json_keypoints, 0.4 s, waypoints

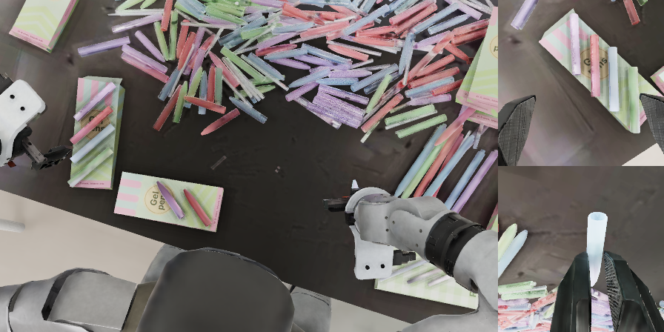R 225 -125 58, 18 8 -98, -40 92 0, 10. L 188 324 100, 48 -28 -83, -49 -87 1, 82. Camera 92 -3 951, 15 5 -99, 32 -95 0
{"right": {"points": [203.2, -134.5, 176.0, 231.0, -138.9, 58.3, 219.0, -111.2, 58.3]}, "left": {"points": [130.7, 357.2, 199.6, 163.5, 279.6, 100.2, 212.8, 368.4, 99.0]}}

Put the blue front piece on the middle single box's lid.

{"right": {"points": [159.8, -0.6, 189.9, 191.0, 11.4, 74.2, 178.5, 27.1, 74.2]}, "left": {"points": [130.8, 356.9, 199.7, 163.4, 279.2, 100.2, 213.0, 368.3, 99.1]}}
